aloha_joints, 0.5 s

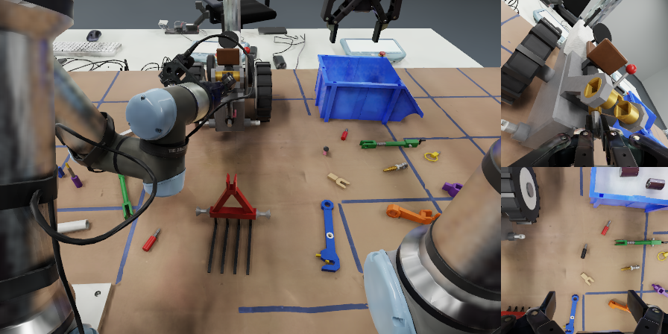R joints 89 -90 94 -93 -91 0, 491 -256 321, -2 -1 -100, -1 -100 1, 88. L joints -110 -121 -132 52 86 -47, 532 20 186, 86 -37 -35, -2 -70 71, 12. Camera -127 -1 562, 71 -5 -70, -5 -100 1
[-1.912, -2.104, -2.304, 0.907, 1.505, -0.825, 0.13, 1.552, -1.577, 1.634, -1.615, -1.594, -0.005, 1.00]

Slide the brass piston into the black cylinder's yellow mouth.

[-1.914, -2.103, -2.301, 0.902, 1.510, -0.826, 0.00, 1.552, -1.577, 1.634, -1.615, -1.594, -0.005, 1.00]
